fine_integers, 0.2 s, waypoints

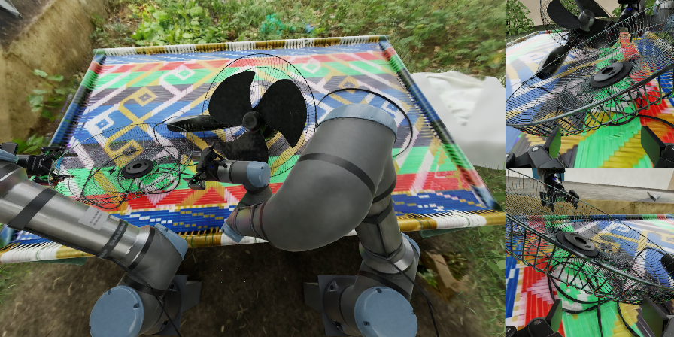R 434 241 116, 28 88 -39, 96 -27 10, 88. L 444 670 119, 22 -89 -39, -97 -20 -10, 88. Camera 87 -5 754, 48 0 -88, 0 -100 0
43441,24079,11615,-17178,-13987,-12276,8760,44447,67046,11852,16524,-14440,11936,8760

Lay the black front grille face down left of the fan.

42639,24568,9610,-17564,-13977,-10971,8721,44341,67336,9765,16745,-14608,10559,8760
